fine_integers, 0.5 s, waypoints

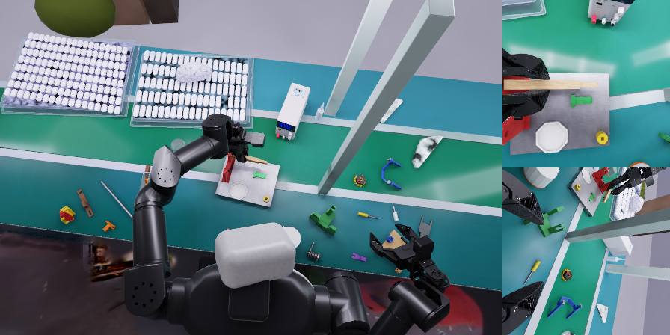R 258 -452 239, 74 30 -60, 36 -93 -2, 92. L 551 49 103, -5 -26 -97, -98 19 0, 16. Camera 49 -5 1389, 34 2 -94, 5 -100 0
25807,-45218,23851,-26187,-4783,-13036,9240,55077,4932,10271,18569,-22613,2457,1598

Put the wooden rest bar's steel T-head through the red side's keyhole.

25808,-45217,23852,-26187,-4783,-13036,9240,54976,5019,10193,18911,-23681,4751,0
